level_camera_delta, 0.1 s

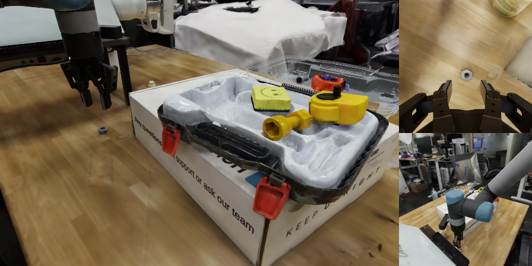R -244 245 570, 0 100 0, 94 0 -34, 43. Camera 331, 0 51 86, 100 1 0

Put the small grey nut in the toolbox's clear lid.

R501526498499500501499
